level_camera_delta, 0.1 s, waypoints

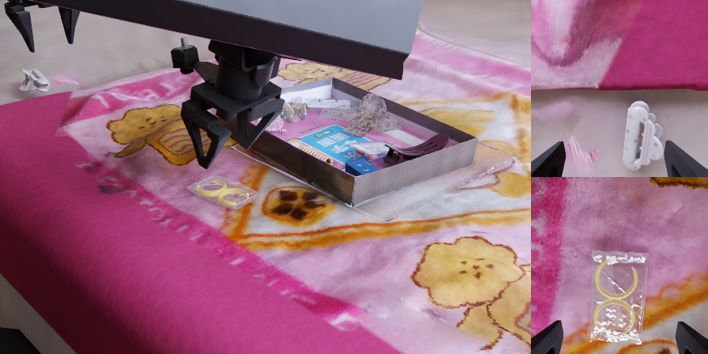R -51 418 911, -19 97 15, 63 1 78, 75. L -373 399 1320, 9 99 -8, -81 3 -59, 67. Camera 491, 0 45 89, 100 0 0

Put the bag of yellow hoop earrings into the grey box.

R500500500500501500499 L491496502501502501501
